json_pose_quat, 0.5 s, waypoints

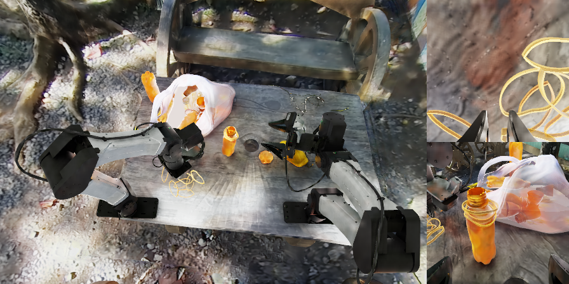R 210 -148 163, 34 91 -22, 94 -35 -2, 76. L 125 152 33, -2 1 -100, -74 -67 1, 17. Camera -189 11 878, 46 2 -89, 3 -100 -1
{"right": {"position": [0.210, -0.148, 0.163], "rotation": [0.361, -0.646, -0.440, -0.508], "gripper": 0.076}, "left": {"position": [0.125, 0.152, 0.033], "rotation": [0.001, -0.914, 0.406, 0.010], "gripper": 0.017}}

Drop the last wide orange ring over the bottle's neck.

{"right": {"rotation": [0.362, -0.646, -0.440, -0.508], "gripper": 0.075}, "left": {"position": [0.123, 0.153, 0.011], "rotation": [0.001, -0.914, 0.405, 0.009], "gripper": 0.018}}
